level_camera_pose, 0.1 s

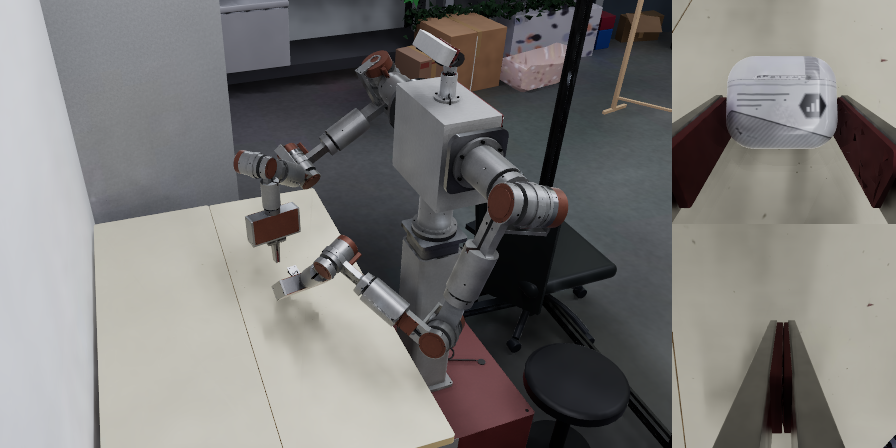R -177 1174 1541, 3 100 -5, 86 0 51, 0. L -132 1228 1459, -35 73 59, 86 0 51, 53. Camera 1290, 0 56 83, 100 0 0
R456794635503600495586500551000 L467807615465573559586500551053

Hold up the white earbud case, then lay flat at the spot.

R456793635503600495586500552000 L467804615462567564586500550013
